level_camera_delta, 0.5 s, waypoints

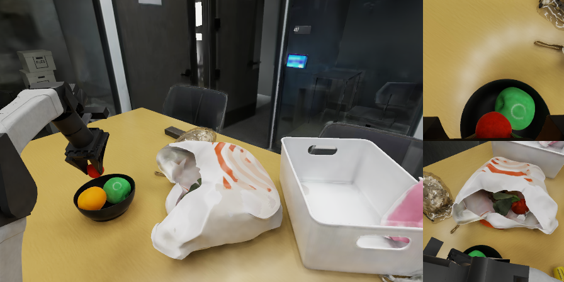R -351 377 553, 6 91 40, 100 -3 -7, 38. Camera 510, -1 46 89, 100 2 0

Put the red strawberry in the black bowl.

R485551500493489502495
